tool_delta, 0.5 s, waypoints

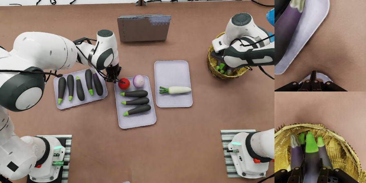R 496 917 506, 25 97 2, -81 20 55, 29. L -141 997 407, -1 97 -24, 58 20 79, 0. Camera 1025, 0 95 32, 100 0 0

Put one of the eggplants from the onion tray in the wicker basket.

R495510547500497499475 L501501506500500500501
